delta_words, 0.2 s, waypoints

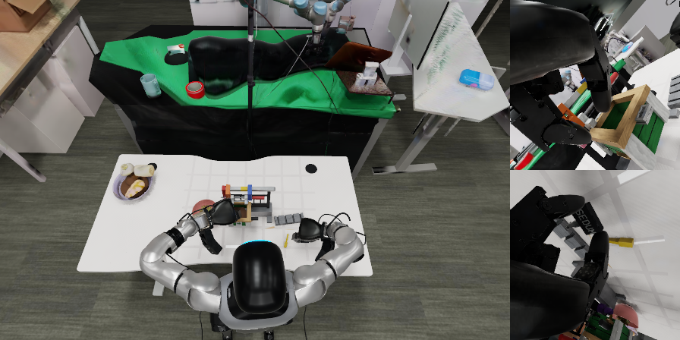R 195 1087 401, 1 100 7, -100 1 5, 34, tips -9 66 128, -1 110 126, -44 50 62. L -109 951 454, -1 85 52, -100 0 -2, 28, tips -15 -69 126, -14 -106 125, -52 -47 58. Camera 1138, -1 82 57, 100 1 0

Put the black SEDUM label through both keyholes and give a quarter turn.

R left 5 up 5 away 2 ccw 1 tipleft 1 close 34i500500500 L open 6t500499500i500500500
